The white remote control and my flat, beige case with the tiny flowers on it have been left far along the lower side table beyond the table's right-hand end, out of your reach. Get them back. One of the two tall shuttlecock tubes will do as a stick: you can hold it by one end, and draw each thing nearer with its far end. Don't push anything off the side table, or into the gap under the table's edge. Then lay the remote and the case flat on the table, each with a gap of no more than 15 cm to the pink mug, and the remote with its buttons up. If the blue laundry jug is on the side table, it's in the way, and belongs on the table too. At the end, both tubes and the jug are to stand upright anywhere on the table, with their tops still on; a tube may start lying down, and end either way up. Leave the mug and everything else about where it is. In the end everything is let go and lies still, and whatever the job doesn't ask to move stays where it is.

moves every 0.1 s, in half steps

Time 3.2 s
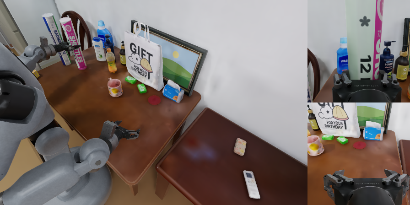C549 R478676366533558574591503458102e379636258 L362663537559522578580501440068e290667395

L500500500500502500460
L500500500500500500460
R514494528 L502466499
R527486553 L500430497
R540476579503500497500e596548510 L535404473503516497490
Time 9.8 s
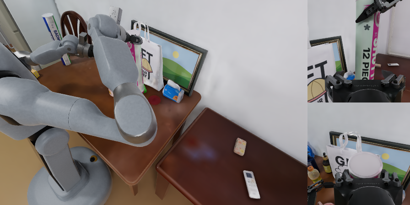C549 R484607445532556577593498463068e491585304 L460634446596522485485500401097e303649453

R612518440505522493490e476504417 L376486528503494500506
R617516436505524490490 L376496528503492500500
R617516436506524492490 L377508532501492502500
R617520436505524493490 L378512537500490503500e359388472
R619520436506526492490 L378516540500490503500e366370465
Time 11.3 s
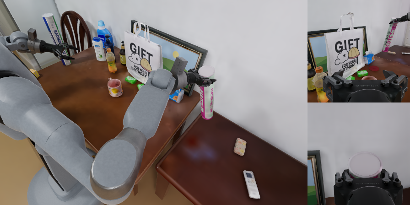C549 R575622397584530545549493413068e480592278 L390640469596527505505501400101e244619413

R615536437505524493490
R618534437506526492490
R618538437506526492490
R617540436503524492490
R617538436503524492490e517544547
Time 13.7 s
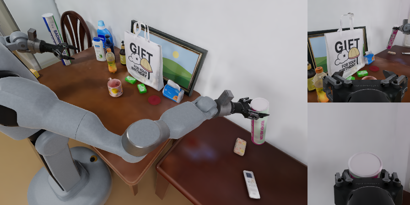C549 R634642366599513507507501400068e488611307 L390640469596526505505501400101e244619413

R493554504498502504490
R484546503498502507490
R464518502499504514490
R446496499498506523490
R436480500500502518490
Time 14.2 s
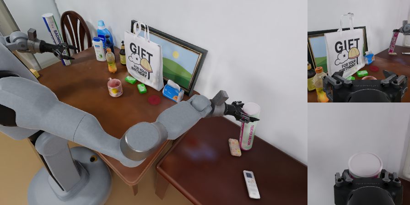C549 R626648365597525503503499400068e487610302 L390640469596526505505501400101e244619413

R433480502502500511490
R429494498501498507490e481494445
R426502498500498506490e480496446
R456504498
R485502505
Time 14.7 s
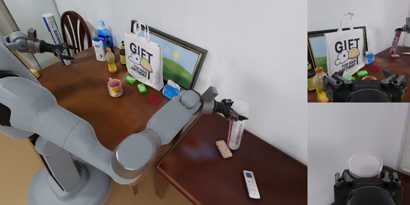C549 R612646364595530503504500400068e484607291 L390640469596526505505501400101e244619413

hold
R499504498
R499504498
R473502497501498504490
R446502496500498506490
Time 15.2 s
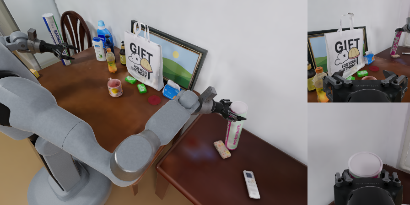C549 R608647364595532504504500400068e483606289 L390640469596526505505501400101e244619413

R434498497498498504490
R430500502501498504490
R431498499
R431500497
R431502494
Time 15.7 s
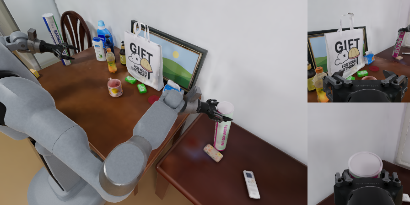C549 R591646362594534504504501400068e480601280 L390640469596526505505501400101e244619413

R431504491
R432504485
R432504482
R460504490
R484504500
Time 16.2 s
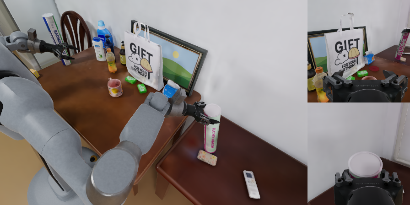C549 R578646359594534505505501400068e476596273 L390640469596526505505501400101e244619413

hold
hold
hold
hold
R501468502
R504432505
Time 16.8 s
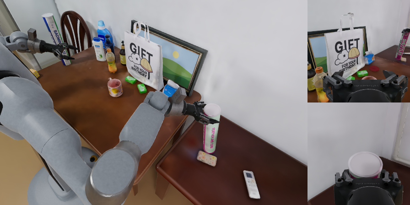C549 R578644359594535504504500400068e476596273 L390640469596526505505501400101e244619413

R535416483500502497490
R563428456500506494490
R589464425499514493490
R600492413501514492490
R603506408499514493490
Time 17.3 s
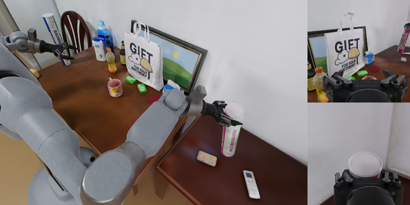C549 R596633345595530498498500400068e475594272 L390640469596526505505501400101e244619413

R603510405498516494490
R603510408499516493490
R601508409499514493490e511540525
R602506407499516493490e513548531
R598514402500516494490
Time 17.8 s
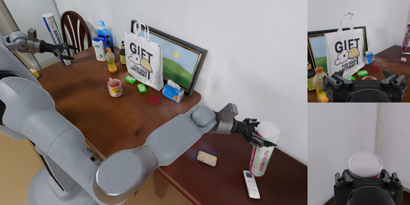C549 R621635324596524486486500401068e478601278 L390640469596526505505501400101e244619413

R578528422499512496490
R561534436500512497490
R532548470502506499490
R509554489
R483544499500500506490
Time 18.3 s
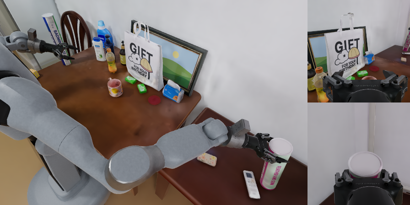C549 R631645314595523480480500402068e481608284 L390640469596526505505501400101e244619413

R467530502501500513490e487500476
R450506509502498511490e482484460
R437496513504498507490
R430494521501496504490
R430496523500496506490
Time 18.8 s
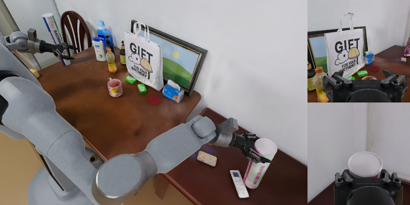C549 R616647315593531481480500402068e476602275 L390640469596526505505501400101e244619413

R430498523500496506490
R432496522501496504490
R430498521
R431500518500496503490
R458502513
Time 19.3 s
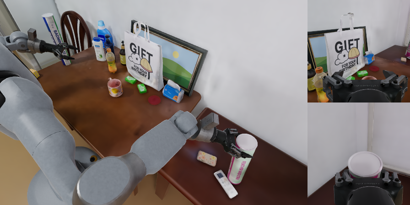C549 R600647319593534483482501402068e472592268 L390640469596526505505501400101e244619413

R485502505
hold
hold
hold
hold
R475500511
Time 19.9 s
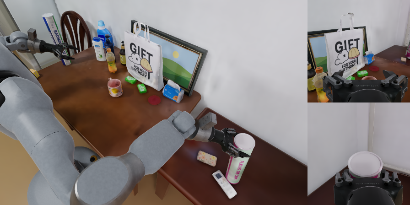C549 R598646320593534483482500402068e472590267 L390640469596526505505501400101e244619413

R447498522500498500490
R432502525
R428504515
R428504502
R427502495
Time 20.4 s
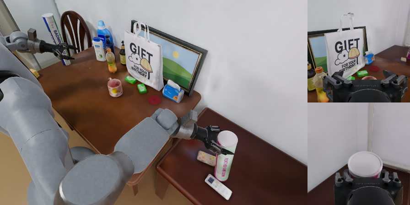C549 R582646322593533484483501402068e469583264 L390640469596526505505501400101e244619413

R456502496
R486502502
hold
hold
hold
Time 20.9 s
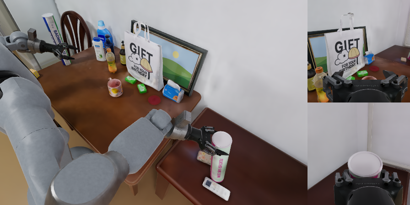C549 R578647322593534484483500401068e467579263 L390640469596526505505501400101e244619413

R500464503
R501430507
R490410546498488501490
R474414583498476504490
R461434613500468506490
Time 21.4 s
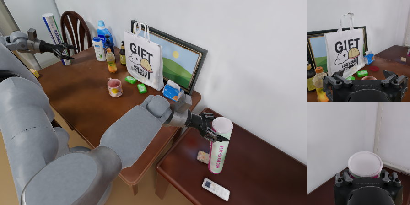C549 R574631332593537493494498400068e465574261 L390640469596526505505501400101e244619413

R454450624498464507490
R450462628498462510490
R451462630499462508490
R451464630499462508490e515520511
R451468630499462508490e523536517
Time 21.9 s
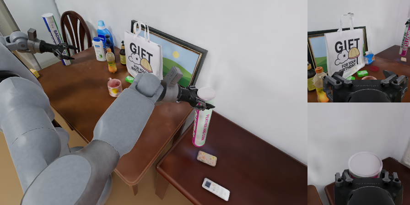C549 R562623364586545522527495404068e466578263 L390640469596526505505501400101e244619413

R450476628498462510490
R448484630499462511490
R452484631501462510490
R454488630501462507490
R451492630502464509490
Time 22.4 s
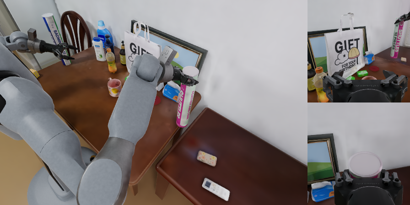C549 R548621397569554548559496419068e476597273 L390640469596526505505501400101e244619413

R451496630499464511490
R458506616499466508490e539468554
R466516601498470507490
R482534558498484504490
R496548522498494501490
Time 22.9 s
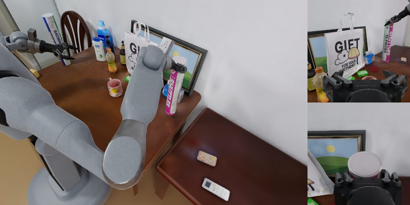C549 R539626420552558562576500435068e483598285 L390640469596526505505501400101e244619413

R500546503e499490496
R498538501e499488496
R500514500
hold
hold
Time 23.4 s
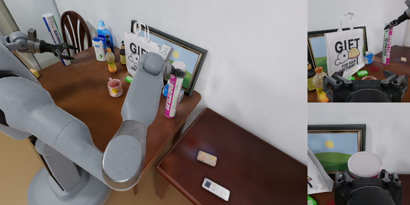C549 R539633420552559562576500435068e483597284 L390640469596526505505501400101e244619413

hold
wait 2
R500498503500500500527
R500498503500500500527
R500500500500500500524
R500502500500500500509
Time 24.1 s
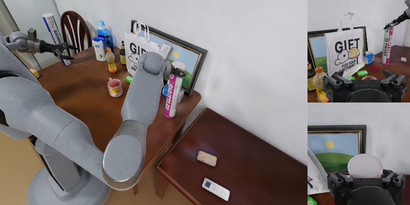C549 R539632420552559562577500436093e483597284 L390640469596526505505501400101e244619413

hold
hold
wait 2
R479502476
R460502450
R443508422500502500500
